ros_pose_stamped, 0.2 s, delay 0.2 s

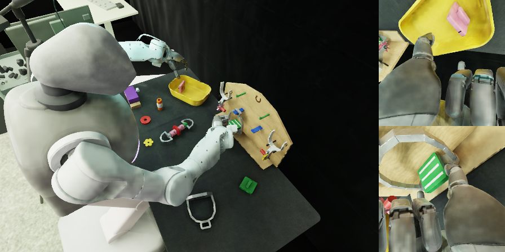R 638 -51 57, 94 2 -33, 1 -100 -2, 66, tips -58 -58 202, -56 -137 201, -27 -79 96, -7 -82 91, 12 -87 82. L 574 371 134, 10 -17 -98, 82 57 -1, 72, tips -60 54 197, -60 140 197, -26 79 97, -7 82 92, 11 86 82. Camera 86 -554 926, 32 54 -78, 86 -51 0
right_pose: {position: {x: 0.6384, y: -0.0507, z: 0.0569}, orientation: {x: -0.814, y: 0.003, z: -0.580, w: 0.013}}
right_gripper: {position: 0.0662}
right_thumb: {thumb_x: -0.0580, thumb_y: -0.0585, thumb_z: 0.2017}
right_index: {index_x: -0.0557, index_y: -0.1370, index_z: 0.2013}
right_middle: {middle_x: -0.0271, middle_y: -0.0787, middle_z: 0.0959}
right_ring: {ring_x: -0.0067, ring_y: -0.0818, ring_z: 0.0914}
right_little: {little_x: 0.0124, little_y: -0.0870, little_z: 0.0822}
left_pose: {position: {x: 0.5735, y: 0.3715, z: 0.1344}, orientation: {x: 0.463, y: 0.881, z: -0.052, w: 0.085}}
left_gripper: {position: 0.0723}
left_thumb: {thumb_x: -0.0597, thumb_y: 0.0542, thumb_z: 0.1970}
left_index: {index_x: -0.0601, index_y: 0.1400, index_z: 0.1975}
left_middle: {middle_x: -0.0264, middle_y: 0.0786, middle_z: 0.0967}
left_ring: {ring_x: -0.0070, ring_y: 0.0816, ring_z: 0.0918}
left_little: {little_x: 0.0113, little_y: 0.0861, little_z: 0.0822}

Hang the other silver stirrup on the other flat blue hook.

right_pose: {position: {x: 0.6156, y: -0.0514, z: 0.0692}, orientation: {x: -0.815, y: 0.005, z: -0.580, w: 0.013}}
right_gripper: {position: 0.0689}
right_thumb: {thumb_x: -0.0579, thumb_y: -0.0588, thumb_z: 0.2017}
right_index: {index_x: -0.0553, index_y: -0.1362, index_z: 0.2013}
left_gripper: {position: 0.0751}
left_thumb: {thumb_x: -0.0596, thumb_y: 0.0545, thumb_z: 0.1970}
left_index: {index_x: -0.0600, index_y: 0.1397, index_z: 0.1975}
